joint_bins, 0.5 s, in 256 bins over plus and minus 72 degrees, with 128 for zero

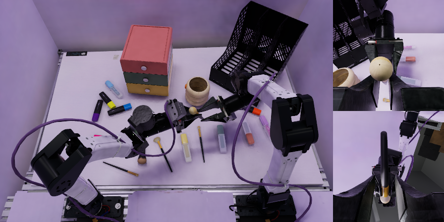R joints 9 108 76 -71 -65 65, 270 -88 176, -24 88 -42, -92 -34 -19, 33. L joints -48 87 37 58 24 8, 253 -68 223, 31 -94 12, -93 -33 -19, 13. Camera -184 20 942, 53 2 -85, -1 -100 -3

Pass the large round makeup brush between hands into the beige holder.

122 129 135 111 135 111 102 128 128 128 129 129 128 0
